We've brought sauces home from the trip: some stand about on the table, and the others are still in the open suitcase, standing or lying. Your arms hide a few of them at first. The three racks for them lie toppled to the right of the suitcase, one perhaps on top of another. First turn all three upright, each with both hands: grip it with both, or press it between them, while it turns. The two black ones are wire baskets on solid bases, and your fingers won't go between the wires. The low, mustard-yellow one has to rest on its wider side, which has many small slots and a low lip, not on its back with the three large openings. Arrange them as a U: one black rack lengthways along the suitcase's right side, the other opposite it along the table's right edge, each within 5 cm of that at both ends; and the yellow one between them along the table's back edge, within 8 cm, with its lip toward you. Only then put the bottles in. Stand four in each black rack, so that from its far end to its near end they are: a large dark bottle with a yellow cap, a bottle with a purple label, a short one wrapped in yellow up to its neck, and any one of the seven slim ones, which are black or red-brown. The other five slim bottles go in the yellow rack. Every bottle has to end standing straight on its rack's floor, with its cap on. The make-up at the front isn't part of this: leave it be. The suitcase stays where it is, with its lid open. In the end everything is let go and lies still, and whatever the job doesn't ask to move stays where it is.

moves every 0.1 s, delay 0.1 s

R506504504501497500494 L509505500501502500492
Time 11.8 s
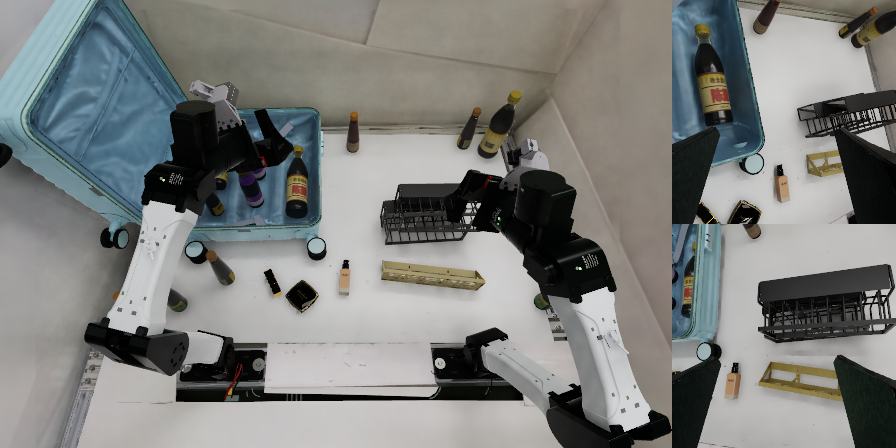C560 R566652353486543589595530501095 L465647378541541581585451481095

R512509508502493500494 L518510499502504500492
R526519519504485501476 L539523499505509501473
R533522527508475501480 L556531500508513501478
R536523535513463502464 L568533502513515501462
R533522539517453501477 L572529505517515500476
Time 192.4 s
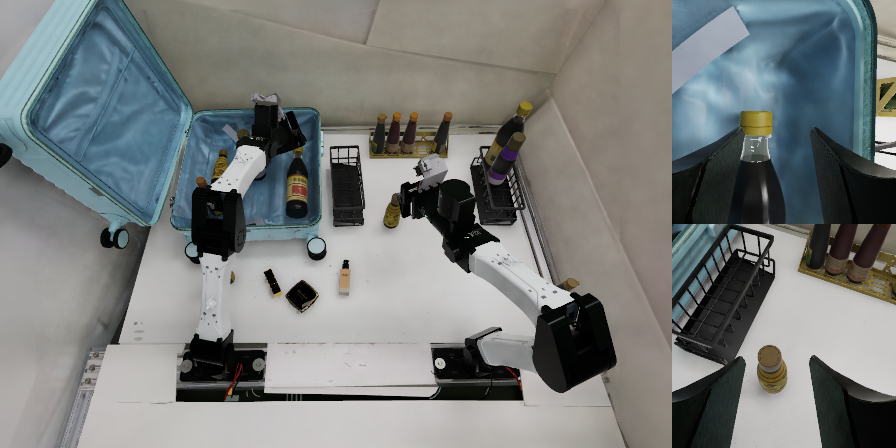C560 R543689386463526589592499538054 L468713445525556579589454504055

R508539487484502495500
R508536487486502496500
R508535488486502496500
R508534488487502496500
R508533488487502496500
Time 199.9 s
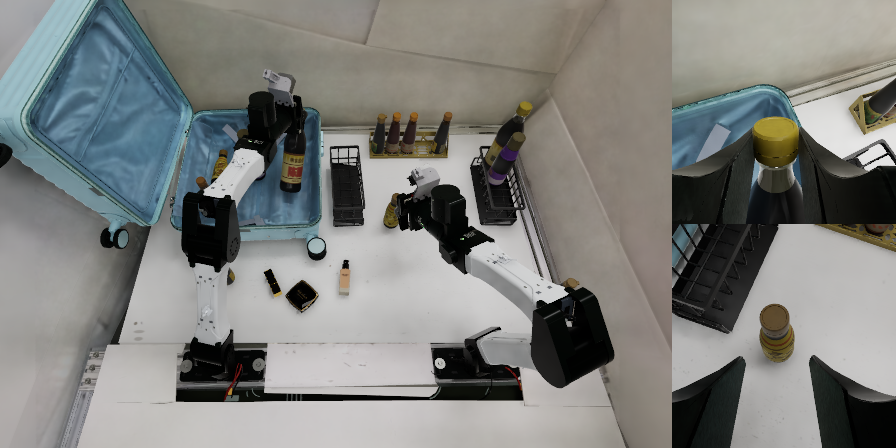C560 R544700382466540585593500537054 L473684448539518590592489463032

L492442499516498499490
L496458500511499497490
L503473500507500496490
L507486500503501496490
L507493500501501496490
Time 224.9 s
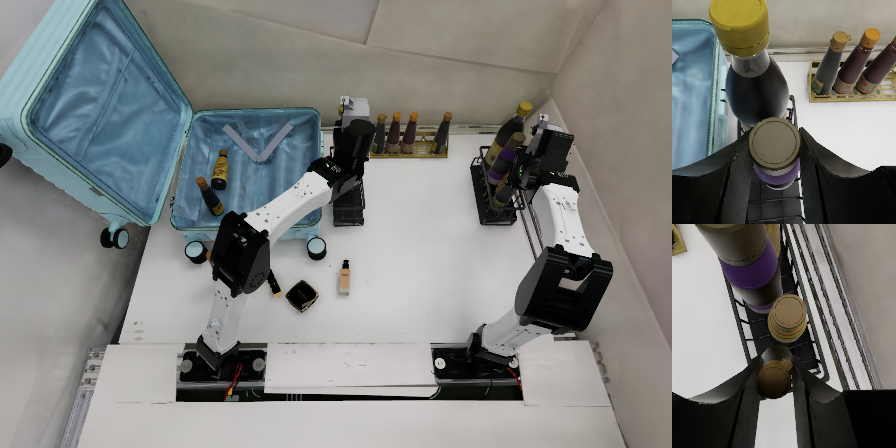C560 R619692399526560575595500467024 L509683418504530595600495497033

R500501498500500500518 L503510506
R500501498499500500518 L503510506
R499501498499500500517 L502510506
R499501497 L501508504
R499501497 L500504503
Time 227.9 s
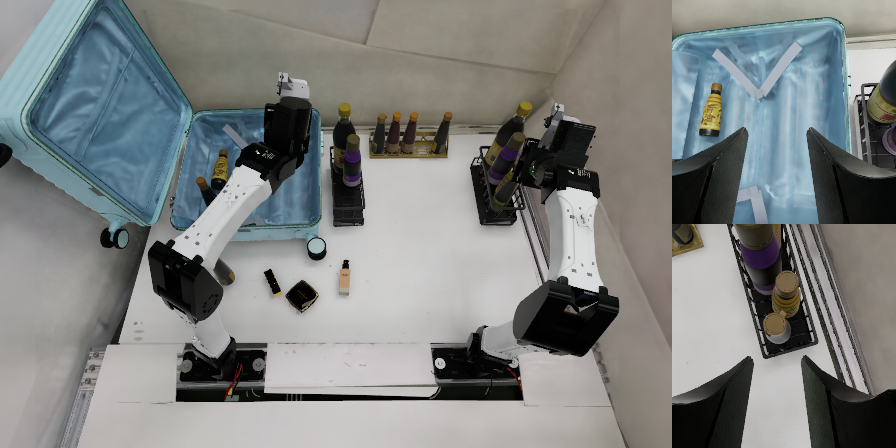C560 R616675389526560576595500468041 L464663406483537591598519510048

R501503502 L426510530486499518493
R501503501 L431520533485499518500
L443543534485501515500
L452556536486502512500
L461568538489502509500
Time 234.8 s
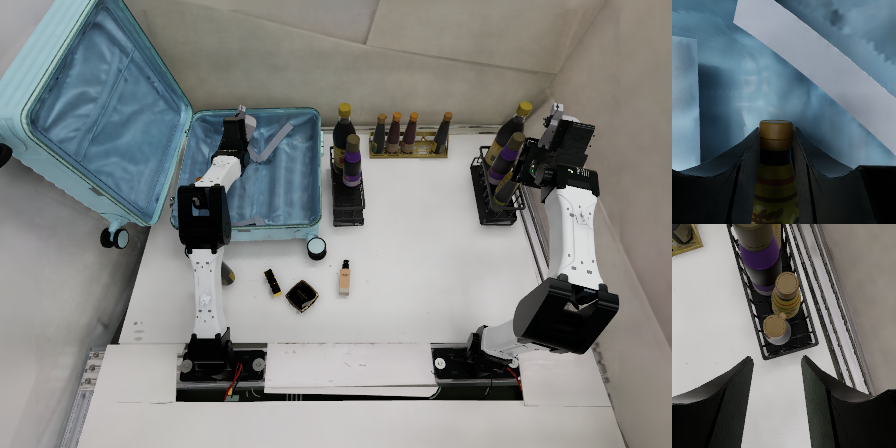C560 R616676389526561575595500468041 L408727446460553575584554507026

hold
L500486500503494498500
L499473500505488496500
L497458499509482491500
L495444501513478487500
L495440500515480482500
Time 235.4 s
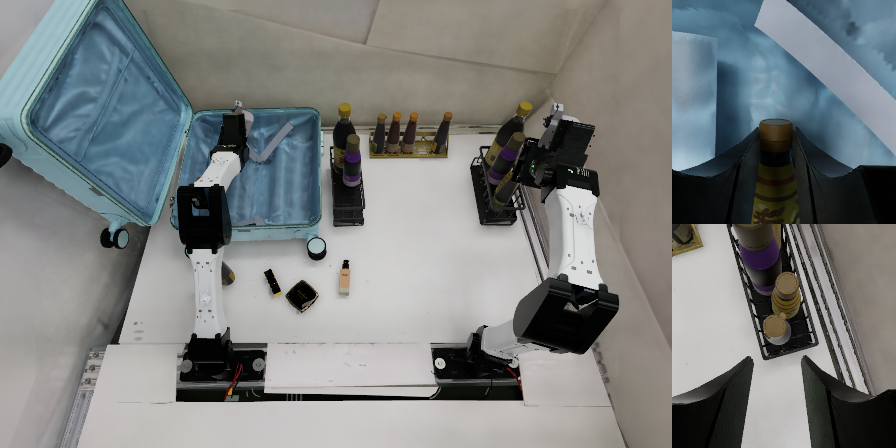C560 R616676389526561575595500468041 L408722446457553573586550515026

L494441497515483479500
L495446494516489476500
L496445493518494475500
L494438495524500476500
L496434497528504477500
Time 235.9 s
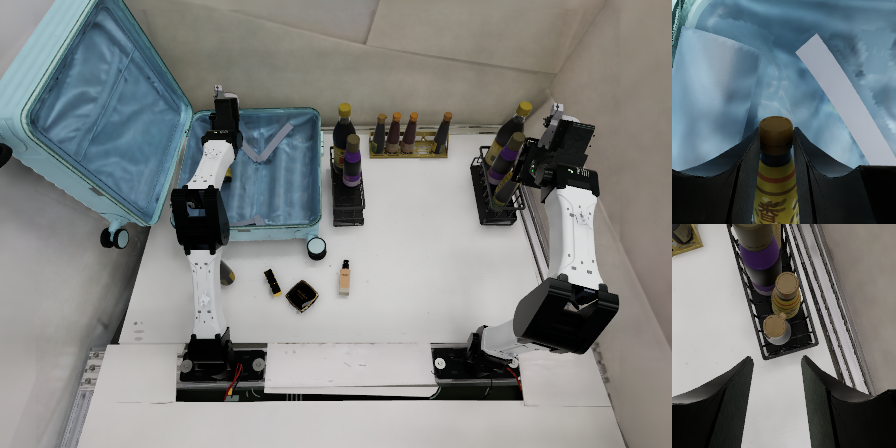C560 R616676389526561575595500468041 L408712446459555573591526532026

L499434502530508481500
L502432509531512484500
L504433512523515487500
L504434511515516490500
L504440509511513494500
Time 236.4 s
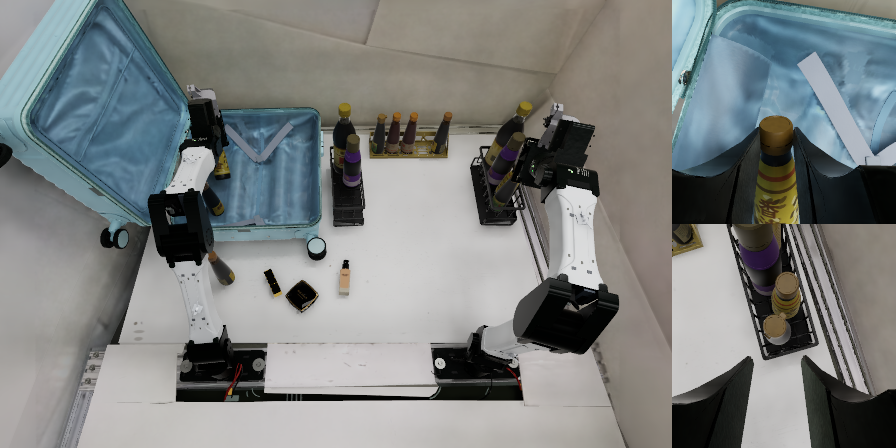C560 R616676389526561575595500468041 L407704443476548584596501526025

L503446507510509497500
L504461503508505498500
L503472500505504499500
L500472500506502500500
L499469502507502500500
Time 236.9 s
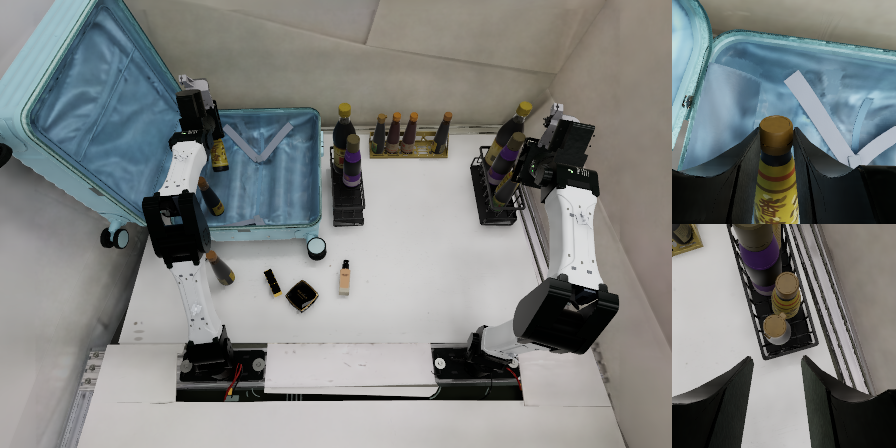C560 R616676389526561575595500468041 L408698445485547587598496519025

L498469502507501501500
L497469502507500501500
L497473501506500501500
L498481500505500501500
L499491501
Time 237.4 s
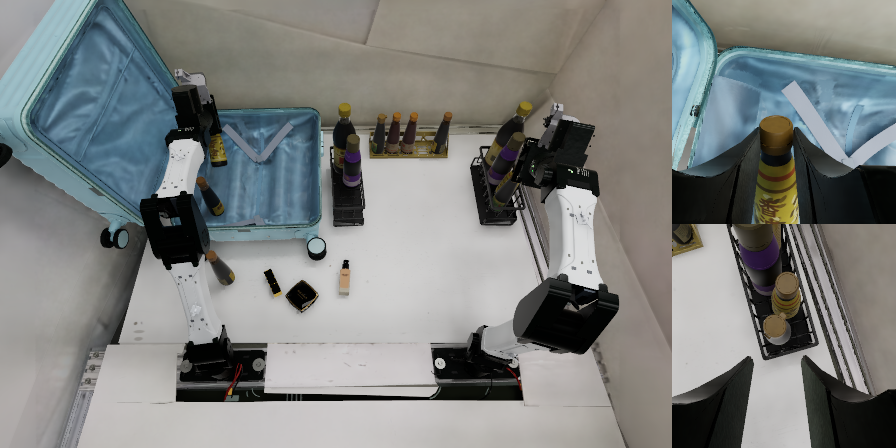C560 R616676389526561575595500468041 L408691446486542589598495518025

L499501502
L500508502
L500510502
L500510501
L500510501
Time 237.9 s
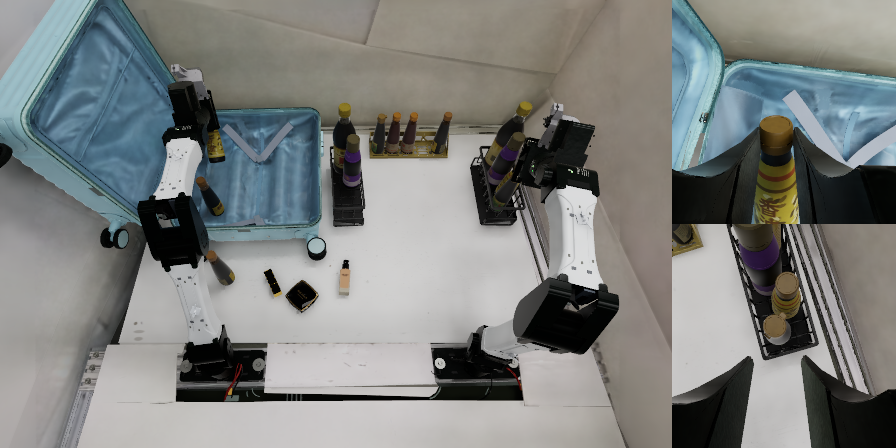C560 R616676389526561575595500468041 L408687446486539591598495518025

L500511500
L500512500
L500512500497500500500
L500512500497500500500
L500511500
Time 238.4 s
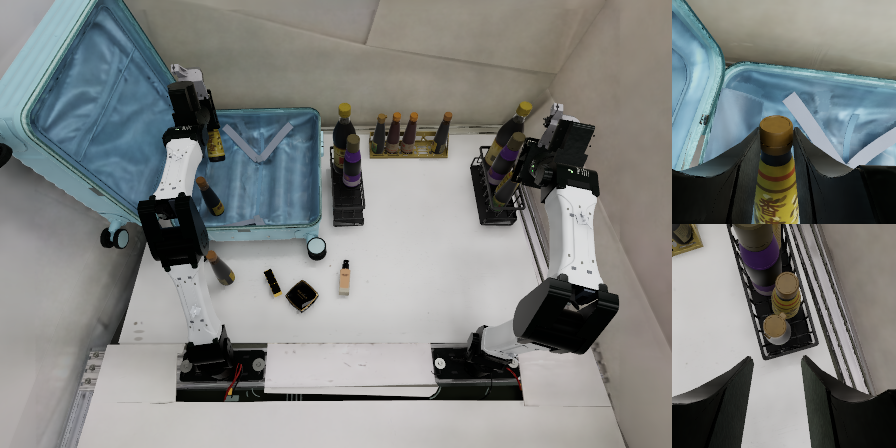C560 R616676389526561575595500468041 L408687446486539591598495517025

L500511500
L500511500
L500510500
L500508499
L500505499
L501502498
hold
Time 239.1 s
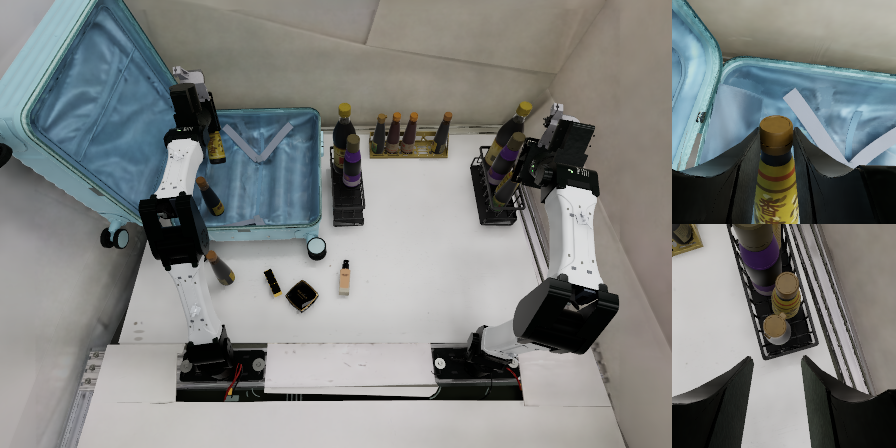C560 R616676389526561575595500468041 L407690446486540590598495517025

hold
hold
hold
hold
L501498500
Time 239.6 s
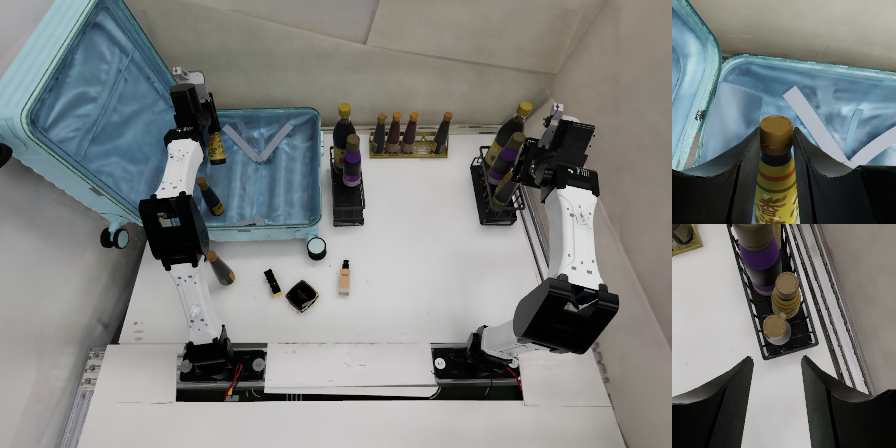C560 R616676389526561575595500468041 L407690446486541590598495518025

L510490497501503500500
L520482493501506500500
L532475488500509500500
L539466483499511500500
L549459476499513500500
L552453470498513500500
L551455465496512500500
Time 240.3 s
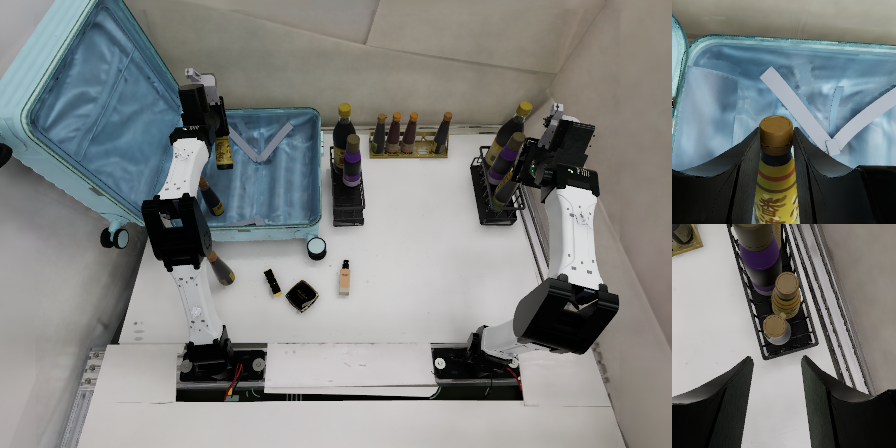C560 R616676389526561575595500468041 L417691442494548588599496509025

L549463461493510500500
L547472459490509500500
L547475458489509501500
L545473457489508501500
L544470456490508501500
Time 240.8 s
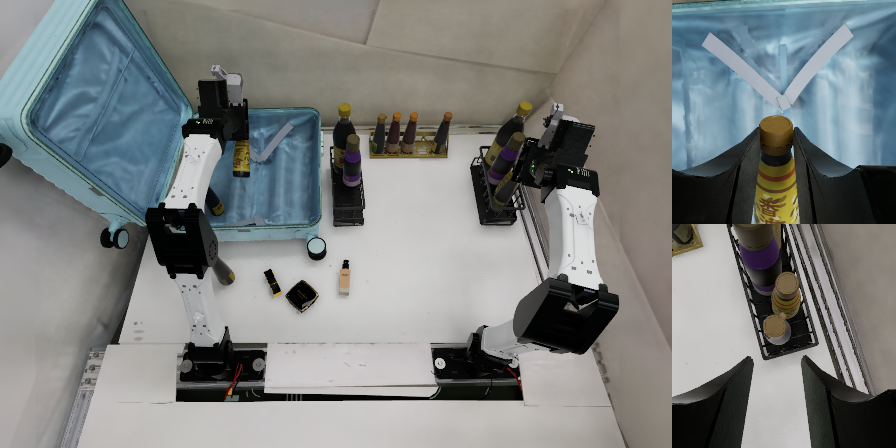C560 R616676389526561575595500468041 L436686430505560580600496496025

L539468458492507500500
L534469461493505500500
L519473471496502500500
L509476481
L500479488
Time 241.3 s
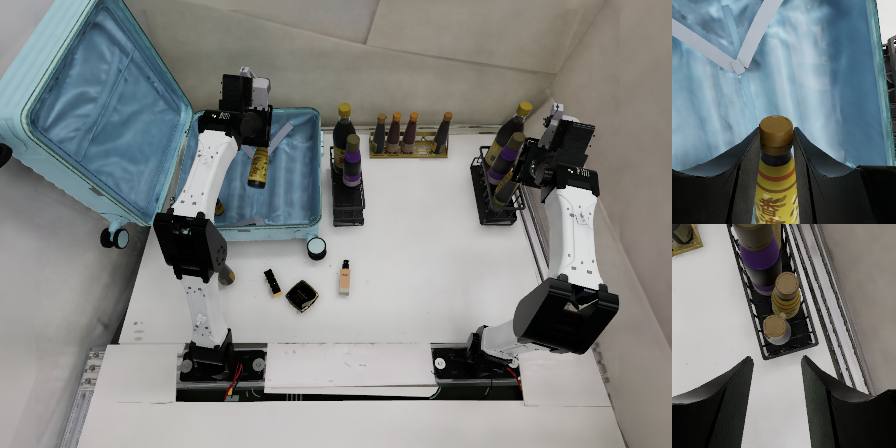C560 R616676389526561575595500468041 L451683419513569571599496485025

L496478492502497499500
L496476495504497499500
L497475496504497499500
L497477497505497499500
L498482497504498499500
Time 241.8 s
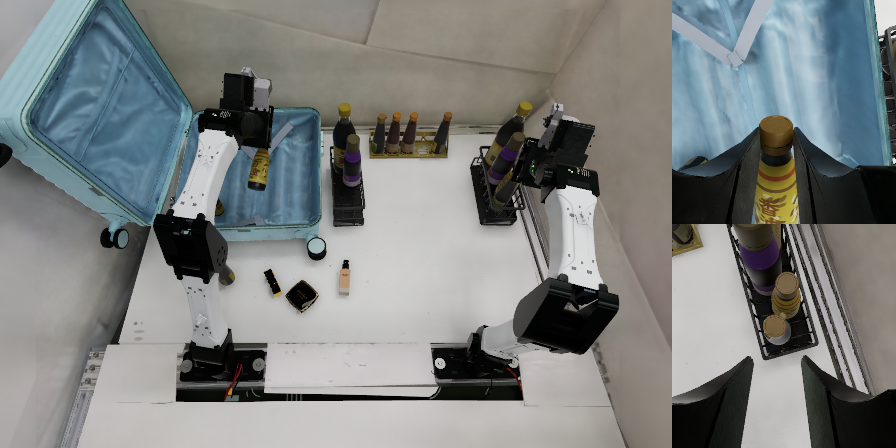C560 R616676389526561575595500468041 L451681417513570570599496486025

L499490498
hold
L500507502
L500509502
L500508502
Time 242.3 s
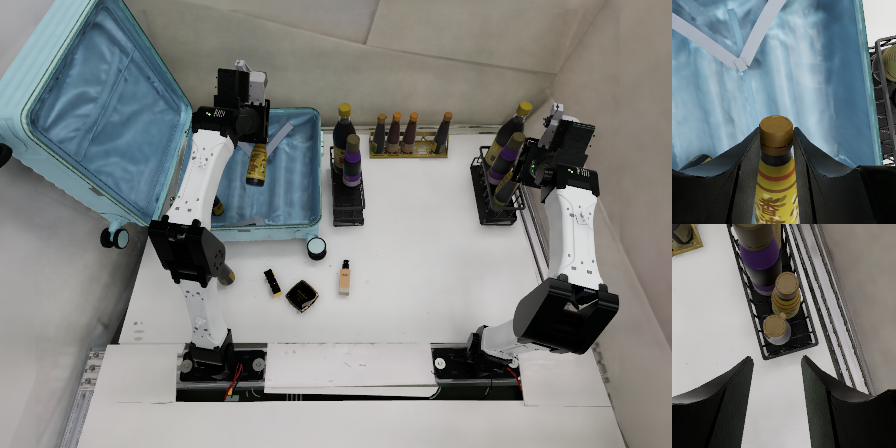C560 R616676389526561575595500468041 L451676416512567573599496487025

L500508502
L500508502
L500508502
L500508502
L500508502
L500508502
L500508502
L500507502
L500504502
hold
L500497501
L500497501
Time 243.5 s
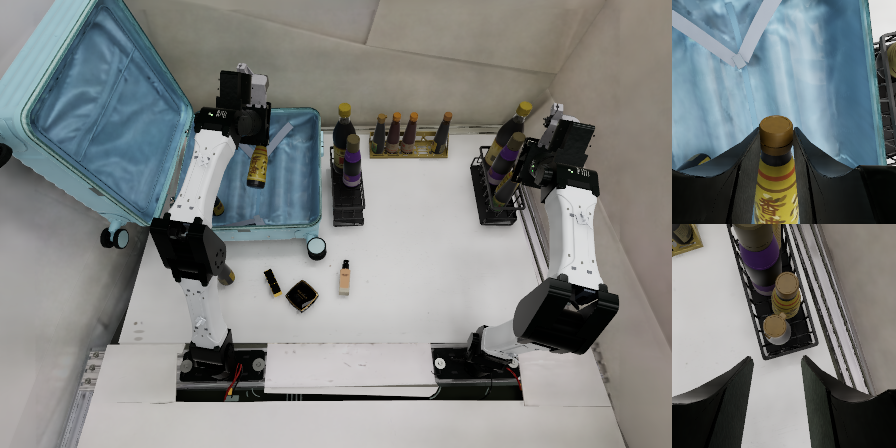C560 R616676389526561575595500468041 L451678416512569572599496487025

L500497500
L500497500
L500498500
L500498499
L501498499
L501498499
L501498499
L501498499
L501498499
L501498499
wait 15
L510493496507502498490
L519488493514504496490
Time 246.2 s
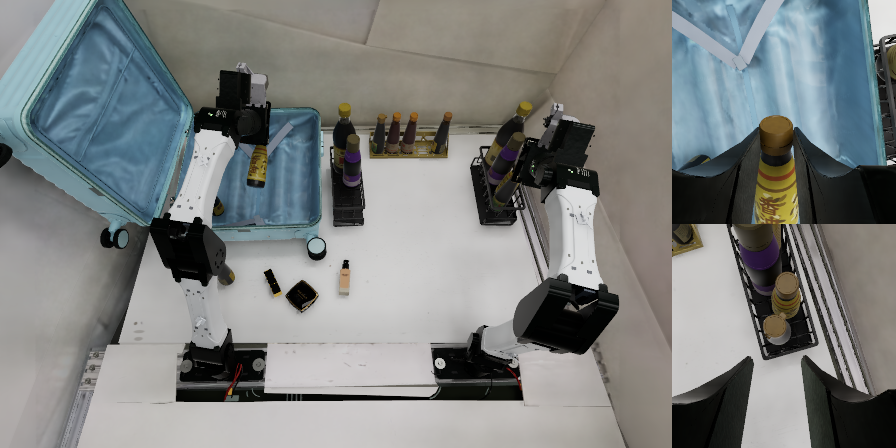C560 R616676389526561575595500468041 L450678417512568572599496488025

L532479487525507493490
L544463488536510490490
L551450493545511487490
L553443498549511484490
L554443502549511483490
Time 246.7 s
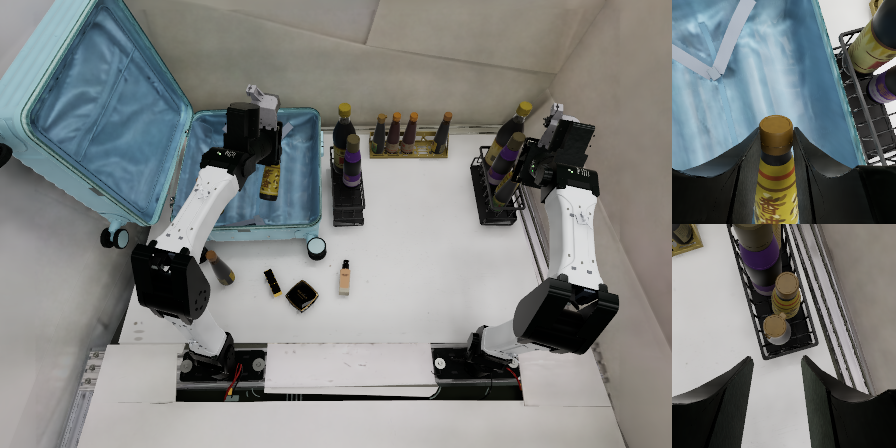C560 R616676389526561575595500468041 L462678406523549584597495477025

L554447501547511483490
L556453499543510484490
L557457496539509485490
L558463495534507486490
L558470496530506487490
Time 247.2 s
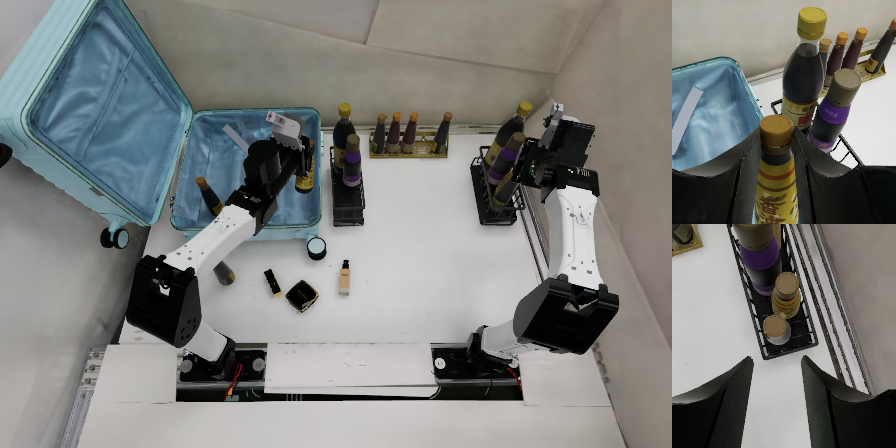C560 R616676389526561575595500468041 L484670403543505590590494458025

L553488499523503489490
L548505500518502491490
L531518502513500494490
L517523503511498495490
L504526504508497496490
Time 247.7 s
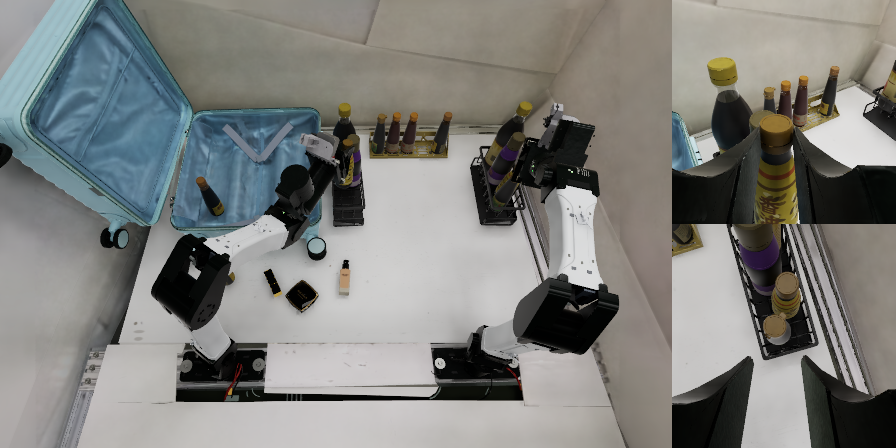C560 R616676389526561575595500468041 L506669401551481584585494447025

L497526506507496497490
L496518505506496498490
L497509504505497498490
L497502503504497499490
L497500503504498499490
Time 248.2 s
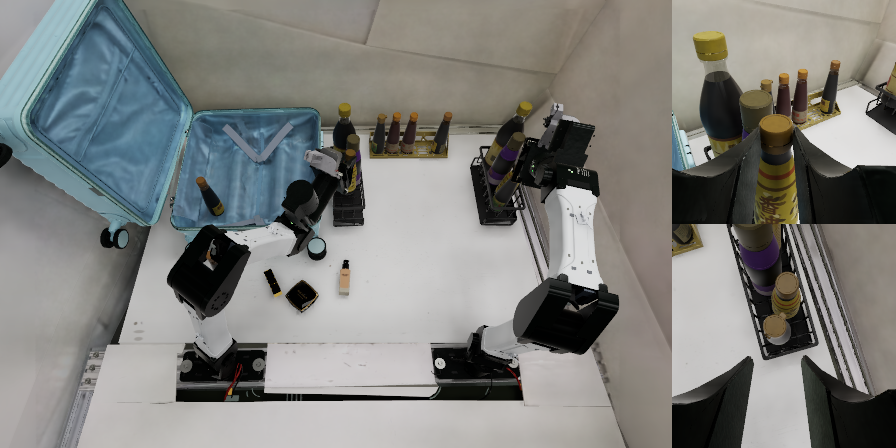C560 R616676389526561575595500468041 L507677401550477584585494448025

L498503503502498500490
L498505503
L498506503
L499508503
L499507502
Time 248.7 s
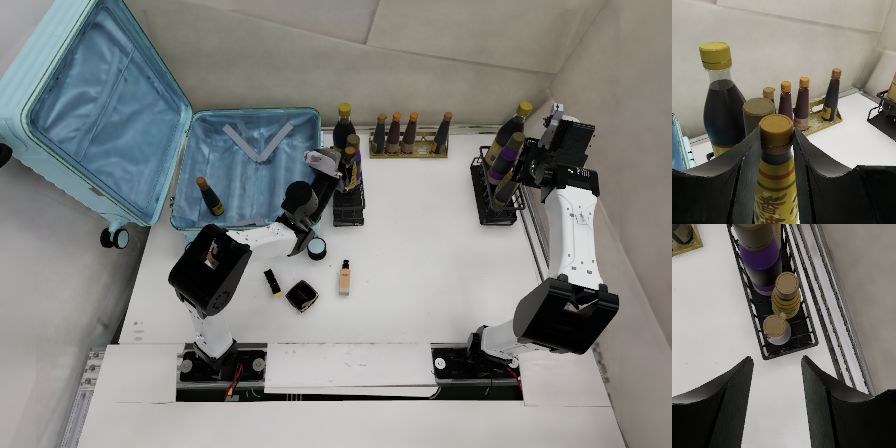C560 R616676389526561575595500468041 L507676401549474583586495449025

L499504501
hold
hold
hold
L499509500502500499490
L498519499503500499490
